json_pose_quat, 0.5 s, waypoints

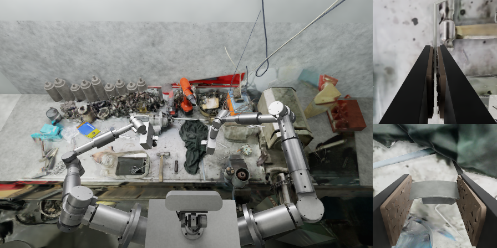R 484 -119 119, -2 7 -100, 99 -15 -3, 37. L 527 232 109, 1 -26 -96, -100 1 -1, 1. Camera -159 18 1373, 56 0 -83, 0 -100 0
{"right": {"position": [0.484, -0.119, 0.119], "rotation": [0.032, -0.758, -0.651, -0.016], "gripper": 0.037}, "left": {"position": [0.527, 0.232, 0.109], "rotation": [0.091, 0.698, -0.704, 0.096], "gripper": 0.001}}

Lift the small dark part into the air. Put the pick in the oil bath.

{"right": {"position": [0.472, -0.033, 0.159], "rotation": [0.260, -0.655, -0.684, -0.188], "gripper": 0.000}, "left": {"position": [0.464, 0.346, 0.109], "rotation": [0.089, 0.703, -0.699, 0.095], "gripper": 0.000}}
